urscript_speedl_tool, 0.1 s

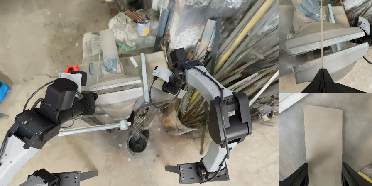R 154 857 344, -24 97 10, 43 1 90, 43. L -137 643 219, 39 72 57, 91 -41 -11, 1. Camera 885, 3 94 34, 100 -3 0

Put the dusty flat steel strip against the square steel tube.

speedl(in_tool([-0.016, -0.037, -0.007, 0.14, -0.03, -0.50]), a=5) # right
rq_move(255) # right
speedl(in_tool([-0.042, 0.122, 0.049, 0.04, 0.22, -0.45]), a=5) # left
rq_move(255) # left
